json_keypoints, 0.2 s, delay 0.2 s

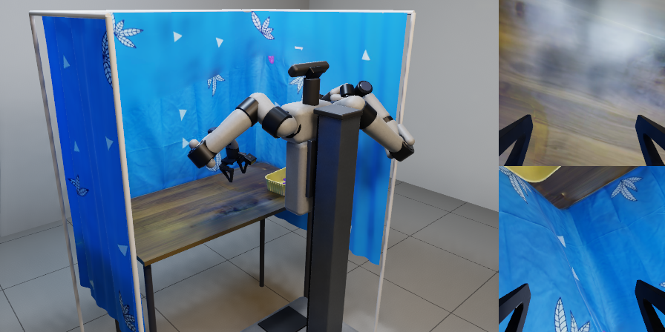R 199 -253 386, 78 -1 -63, 29 89 34, 89. L 337 69 128, -4 -16 -99, -24 96 -14, 89. Camera -1081 1152 824, 73 -59 -34, -63 -78 0
{"right": {"points": [106.0, -251.1, 461.0, 183.6, -301.4, 367.1, 215.3, -204.1, 404.4]}, "left": {"points": [341.6, 87.4, 246.9, 323.5, 121.2, 120.7, 349.9, 16.3, 136.2]}}

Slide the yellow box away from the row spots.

{"left": {"points": [320.5, -51.7, 226.3, 306.7, -17.3, 99.8, 328.4, -123.1, 115.7]}}
